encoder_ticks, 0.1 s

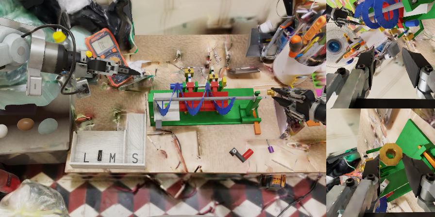R joints -60 39 8 83 131 -28 6, 510 -274 117, 65 54 -53, -46 -28 -85, 28. L joints -17 -36 82 -75 79 -26 -45, 504 130 231, 12 -87 -49, 50 48 -72, 35. Camera 103 46 844, 44 1 -90, 1 -100 -1
1370,2494,2134,2988,3540,1734,2122,28,1854,1639,2976,1199,2942,1755,1538,35

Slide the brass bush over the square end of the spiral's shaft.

1380,2506,2130,2885,3499,1614,1965,0,1854,1639,2976,1199,2942,1755,1538,36
